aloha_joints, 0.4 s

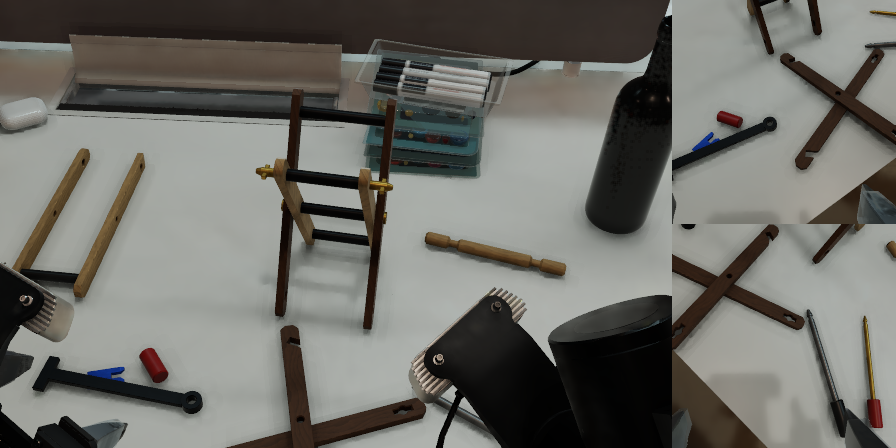R joints 34 60 43 -27 2 -18, 263 -126 156, 58 39 -72, 70 -68 20, 77. L joints -32 50 36 -23 -3 0, 262 158 167, 69 -38 -62, -48 -88 -1, 88. Camera -28 -56 625, 72 7 -69, 10 -100 0
[-0.551, 0.870, 0.625, -0.400, -0.045, 0.008, 1.00, 0.593, 1.045, 0.753, -0.480, 0.034, -0.306, 0.88]

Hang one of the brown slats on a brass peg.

[-0.551, 0.870, 0.625, -0.400, -0.045, 0.008, 1.00, 0.637, 1.366, 1.008, -0.686, 0.008, -0.966, 0.68]
